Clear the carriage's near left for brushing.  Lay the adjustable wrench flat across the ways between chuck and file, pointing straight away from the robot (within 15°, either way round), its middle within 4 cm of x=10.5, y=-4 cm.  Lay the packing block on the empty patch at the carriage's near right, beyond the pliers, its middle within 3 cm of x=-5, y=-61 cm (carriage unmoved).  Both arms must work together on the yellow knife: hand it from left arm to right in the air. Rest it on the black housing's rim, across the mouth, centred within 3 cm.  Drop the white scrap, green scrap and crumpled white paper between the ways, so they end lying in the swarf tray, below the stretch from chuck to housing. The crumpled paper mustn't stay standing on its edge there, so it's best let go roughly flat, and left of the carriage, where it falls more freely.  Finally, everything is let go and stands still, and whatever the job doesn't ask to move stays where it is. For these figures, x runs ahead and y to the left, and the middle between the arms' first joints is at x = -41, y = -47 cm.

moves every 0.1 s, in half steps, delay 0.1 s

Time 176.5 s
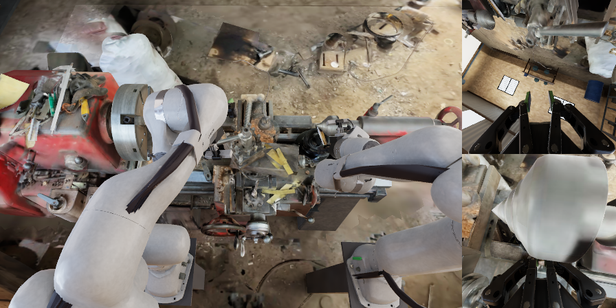C563 R595755388492585552599500516015e618618298 L493672383532550581409541511044e441624243

R499508502
hold
R496498502
R495494504
R496494502
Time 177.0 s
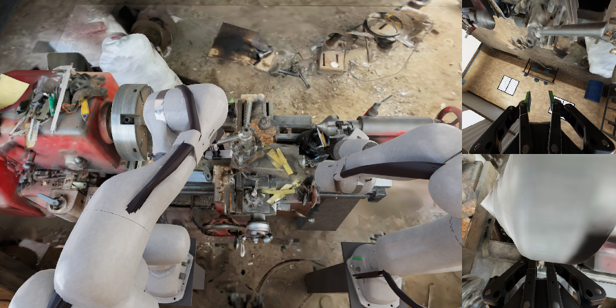C563 R595757388492585551599500515015e618618300 L493672383532550581409541511044e441624243

R498496503
R498496503
R498496503
R498496503
R499496502
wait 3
R501498498500500500520
R501498498500500500520
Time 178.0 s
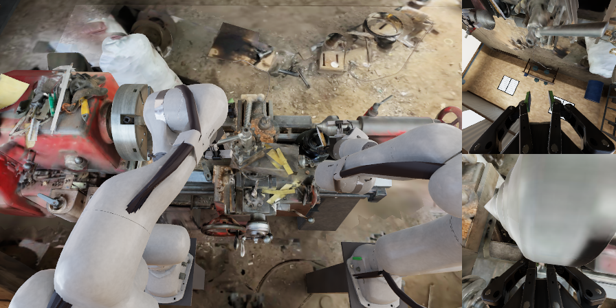C563 R595757388492585552599500515015e618618300 L493672383532550581409541511044e441624243

R501498498500500500520
R501498498500500500511
hold
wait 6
R493476493
R487454483500498503500
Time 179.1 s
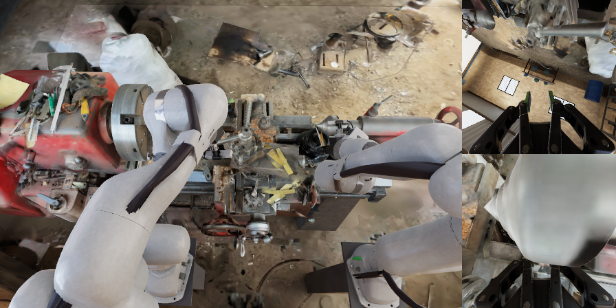C563 R595757388492585552599501515034e618618298 L493672383532550581409541511044e441624243

R457432477504494508500
R430418470507490515500
R405412461510488520500
R394416456511486523500
R399428452508488523500
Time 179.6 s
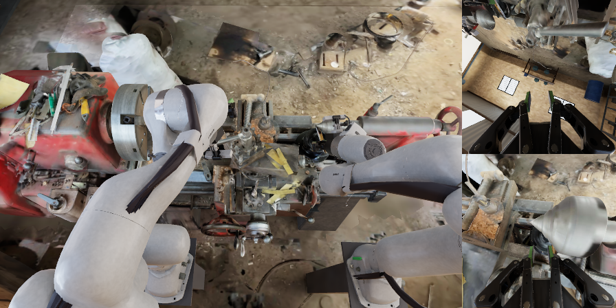C563 R582743387481581556597509521034e621615287 L493672383532550581409541511044e441624243

R407440455504488522500
R417450458502488518500
R445468470499492512500
R447474460495492511500
R446476449490490510500
